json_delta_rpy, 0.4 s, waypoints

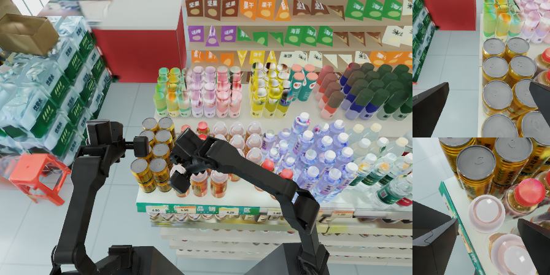R 277 117 210, 25 50 -83, 87 -50 -4, 65. L 351 304 285, 77 -3 -64, -4 -100 0, 86. Camera -99 26 943, 57 1 -82, -2 -100 -2

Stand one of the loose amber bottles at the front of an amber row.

{"right": {"position": {"x": 11.7, "y": 21.0, "z": -34.5}, "rotation": {"roll": -0.2, "pitch": 0.0, "yaw": 0.4}}}
